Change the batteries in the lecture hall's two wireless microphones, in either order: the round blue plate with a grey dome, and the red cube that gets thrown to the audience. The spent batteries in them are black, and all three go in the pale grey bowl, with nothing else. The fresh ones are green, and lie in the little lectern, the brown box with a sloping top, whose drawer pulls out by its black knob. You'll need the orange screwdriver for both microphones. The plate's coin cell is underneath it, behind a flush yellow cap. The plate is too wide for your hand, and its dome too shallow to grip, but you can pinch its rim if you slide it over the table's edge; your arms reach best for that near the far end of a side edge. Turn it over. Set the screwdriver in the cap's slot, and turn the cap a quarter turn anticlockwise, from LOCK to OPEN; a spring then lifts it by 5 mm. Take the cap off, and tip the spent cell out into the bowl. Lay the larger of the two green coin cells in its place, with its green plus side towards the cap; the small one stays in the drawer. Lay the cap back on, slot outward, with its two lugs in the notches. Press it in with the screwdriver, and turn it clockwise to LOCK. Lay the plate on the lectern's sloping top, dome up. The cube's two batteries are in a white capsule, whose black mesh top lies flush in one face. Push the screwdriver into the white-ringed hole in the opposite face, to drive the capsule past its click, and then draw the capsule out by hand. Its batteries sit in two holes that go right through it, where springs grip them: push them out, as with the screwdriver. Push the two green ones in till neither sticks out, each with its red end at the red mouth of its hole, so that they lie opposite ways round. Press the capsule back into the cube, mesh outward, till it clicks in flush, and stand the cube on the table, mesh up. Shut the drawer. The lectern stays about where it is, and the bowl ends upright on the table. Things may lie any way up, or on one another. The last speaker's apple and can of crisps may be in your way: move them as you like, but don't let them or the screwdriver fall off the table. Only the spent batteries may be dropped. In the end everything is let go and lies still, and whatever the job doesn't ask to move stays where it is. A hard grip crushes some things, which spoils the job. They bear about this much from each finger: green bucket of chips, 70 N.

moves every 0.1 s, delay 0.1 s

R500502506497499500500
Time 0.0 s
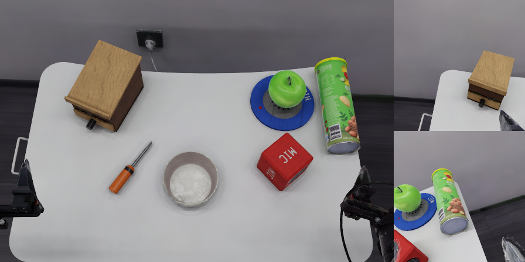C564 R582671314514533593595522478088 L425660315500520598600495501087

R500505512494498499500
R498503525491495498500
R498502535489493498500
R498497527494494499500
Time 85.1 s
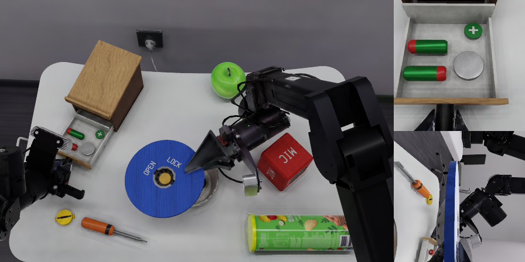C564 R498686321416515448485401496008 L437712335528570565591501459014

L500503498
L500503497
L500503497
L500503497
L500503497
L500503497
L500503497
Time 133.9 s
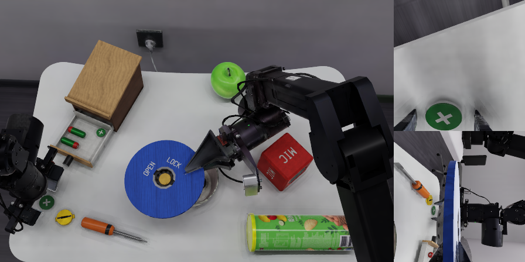C564 R498685321416515448485401495008 L428717316500600499534501594045

hold
hold
L500500500500500500476
L500500500500500500476
L500500500500500500488
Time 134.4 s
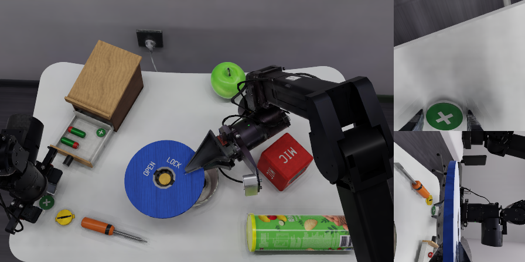C564 R498685321416515448485401495008 L428717316500600499534501594031

L500500500500500500493
L500500500500500500493
L500500500500500500493
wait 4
L500493500
L500486500
L503474501500503500490
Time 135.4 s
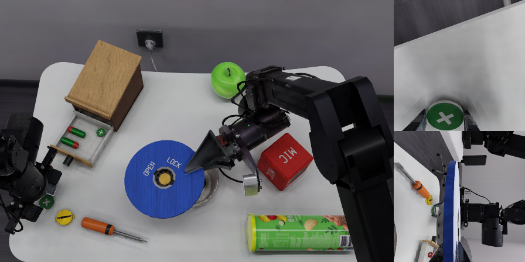C564 R498685321416515448485401495008 L428715315500600499534501594029

L507467500500505500490
L517469499501511500490
L525475498501517500490
L529479499501520499490
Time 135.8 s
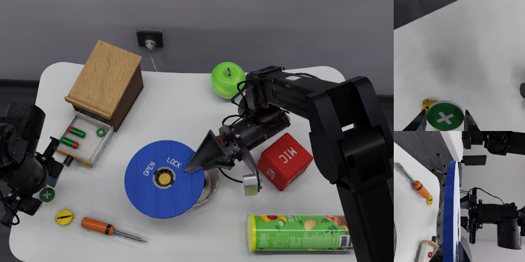C564 R498685321416515448485401495008 L432705316501600500542500591029

L530479500502521499490
L531478500502521499490
L531476500502521499490
L531472500502521499490
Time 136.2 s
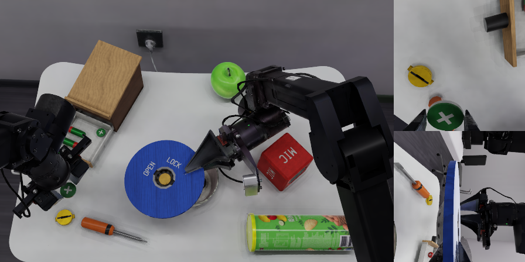C564 R498685321416515448485401495008 L446696316503600502567497574029

L531469500502521499490
L531467500502522499490
L531466499502522499490
L531468498502521499490
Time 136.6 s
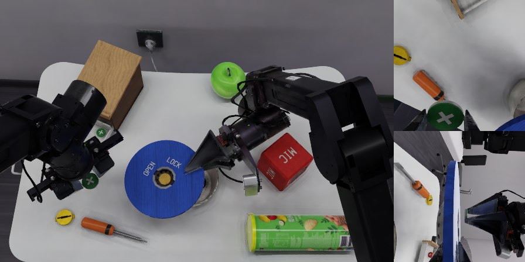C564 R498685321416515448485401495008 L457686317505600504583494556029

L531471498502521499490
L531480499502522499490
L531487499502522499490
L530491499502521499490
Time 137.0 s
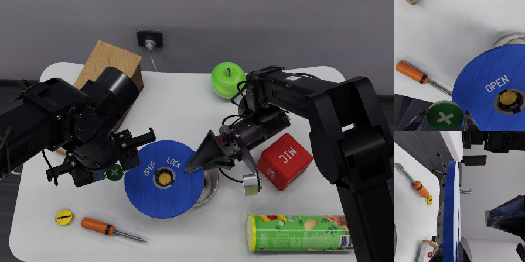C564 R498685321416515448485401495008 L470676317508600505594491532029

L528492500502519499490
L520494500501514499490
L516498500501512499490
L514500501501511499490
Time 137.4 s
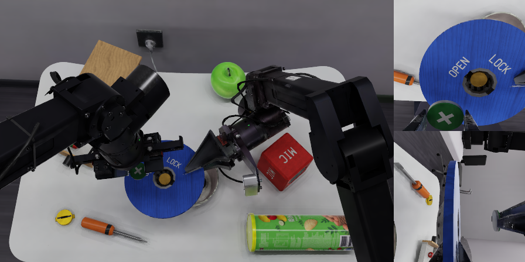C564 R498685321416515448485401495008 L479674317510599505599490511029

L515500501501510499490
L513499502502508498490
L509499502502505499490
L506501502502503499490
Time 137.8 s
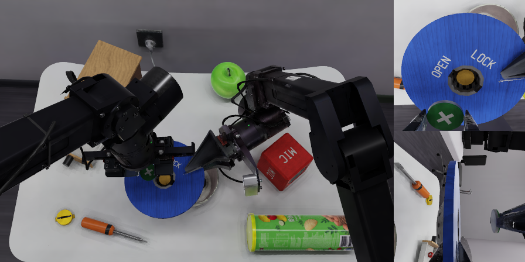C564 R498685321416515448485401495008 L484675317511599504599489501029

L505503502
L505505503
L504506502501502499490
L503505502
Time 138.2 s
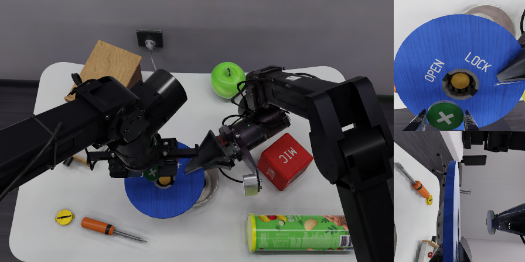C564 R498685321416515448485401495008 L485677317511599504599489500029

L503501502
L503499502
L502499501
L502498501
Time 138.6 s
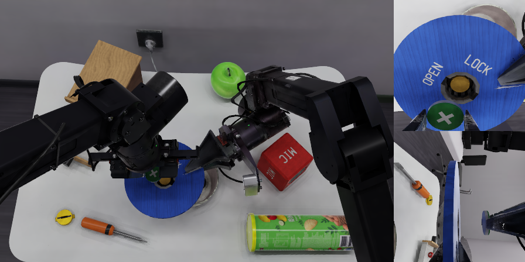C564 R498685321416515448485401495008 L485678317511599504599489499029

L502498501
L501499501
hold
hold
hold
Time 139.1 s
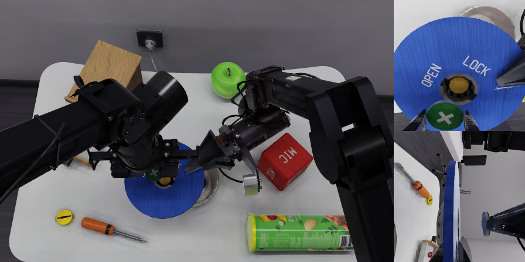C564 R498685321416515448485401495008 L485678318512599505599488498029

hold
L502501500
L503503500500501500490
L506508500
L508511500499501501490
L506509499
L504508500
